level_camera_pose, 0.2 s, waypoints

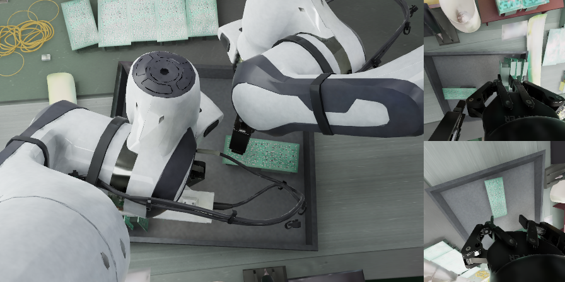R 55 855 424, -11 99 -13, -30 -16 -94, 72. L -84 840 321, -10 99 0, -99 -10 4, 24. Camera 959, 0 90 43, 100 0 0
R514714356489599487470484406072 L479710330490599500401490504024

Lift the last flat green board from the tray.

R516716357494599492478491403072 L478709330490599501401490504000
